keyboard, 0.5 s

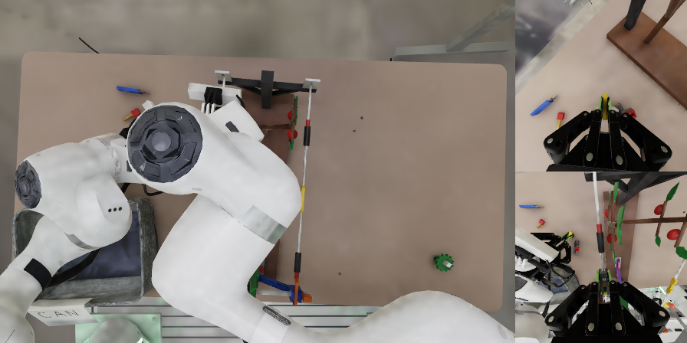R -87 636 20, 0 100 -3, 100 0 -6, 18. L -210 795 95, 40 86 30, 61 -1 -79, 11. Camera 852, -2 100 2, 100 2 0

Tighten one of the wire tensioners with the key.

R> x18 L> r16 x11
